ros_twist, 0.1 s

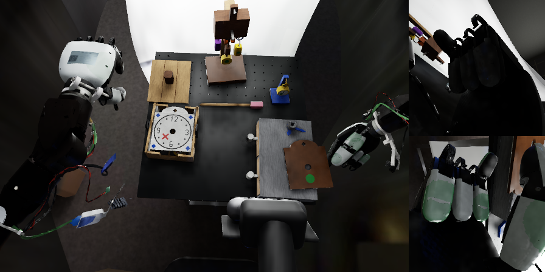R 344 -259 48, -36 93 -6, -8 3 100, 32, tips 40 100 69, 43 46 77, 23 76 1, 39 72 -12, 53 71 -25. L 444 293 248, 36 -55 -75, 92 10 37, 29, tips 33 -100 76, 36 -48 83, 15 -76 10, 30 -76 -4, 44 -76 -15. Camera 114 81 784, 36 2 -93, 6 -100 0

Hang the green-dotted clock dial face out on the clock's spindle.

right_twist: {linear: {x: 0.003, y: 0.016, z: -0.008}, angular: {x: -0.06, y: -0.03, z: 0.01}}
right_gripper: {position: 0.031}
right_thumb: {thumb_x: 0.000, thumb_y: 0.000, thumb_z: 0.000}
right_index: {index_x: 0.000, index_y: 0.000, index_z: 0.000}
right_middle: {middle_x: 0.000, middle_y: 0.000, middle_z: 0.000}
right_ring: {ring_x: 0.000, ring_y: 0.000, ring_z: 0.000}
right_little: {little_x: 0.000, little_y: 0.000, little_z: 0.000}
left_twist: {linear: {x: 0.000, y: 0.000, z: 0.000}, angular: {x: 0.00, y: 0.00, z: 0.00}}
left_gripper: {position: 0.033}
left_thumb: {thumb_x: 0.000, thumb_y: 0.000, thumb_z: 0.000}
left_index: {index_x: 0.000, index_y: 0.000, index_z: 0.000}
left_middle: {middle_x: 0.000, middle_y: 0.000, middle_z: 0.000}
left_ring: {ring_x: 0.000, ring_y: 0.000, ring_z: 0.000}
left_little: {little_x: 0.000, little_y: 0.000, little_z: 0.000}
